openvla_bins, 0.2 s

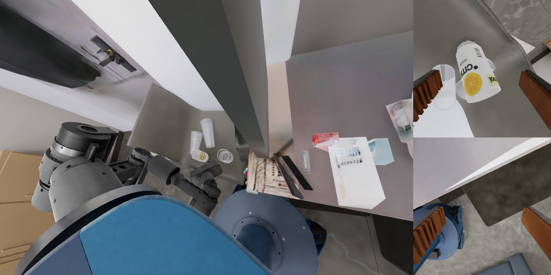R 621 179 18, 49 20 85, 74 42 -52, 68. L -20 151 735, -13 -5 99, -90 43 -9, 67. Base. Head 42 79. Camera 790, -43 -30 -85

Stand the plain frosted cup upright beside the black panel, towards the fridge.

128 128 128 128 128 128 255 128 113 133 121 124 145 255 128 128 128 128 128
